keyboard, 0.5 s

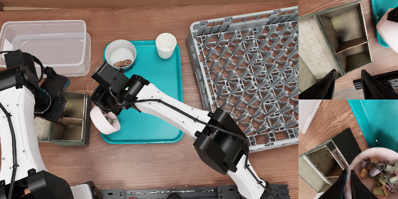R -177 794 238, -60 80 3, 70 53 -47, 9. L -287 717 187, 0 100 0, 96 0 -30, 41. Camera 906, -1 95 30, 100 1 0

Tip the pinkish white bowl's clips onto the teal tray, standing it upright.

R> d43 r3 w8 k7 e1 j10 x9 L> x1
